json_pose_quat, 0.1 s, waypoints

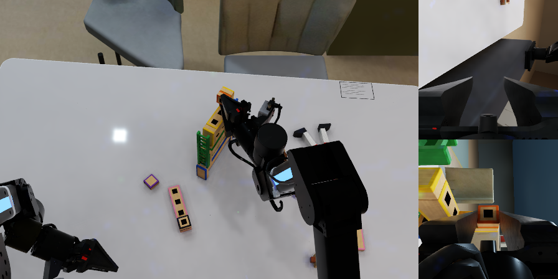R 562 -72 246, 88 47 -1, 2 -1 100, 31. L 189 174 227, -25 -78 -58, -19 -55 81, 46. Camera 6 -11 1023, 50 -2 -86, -4 -100 1
{"right": {"position": [0.562, -0.072, 0.246], "rotation": [0.356, 0.374, 0.606, 0.605], "gripper": 0.031}, "left": {"position": [0.189, 0.174, 0.227], "rotation": [0.453, 0.877, -0.144, -0.066], "gripper": 0.046}}

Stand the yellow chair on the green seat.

{"right": {"position": [0.561, -0.071, 0.243], "rotation": [0.359, 0.364, 0.610, 0.605], "gripper": 0.000}, "left": {"rotation": [0.454, 0.876, -0.145, -0.069], "gripper": 0.047}}
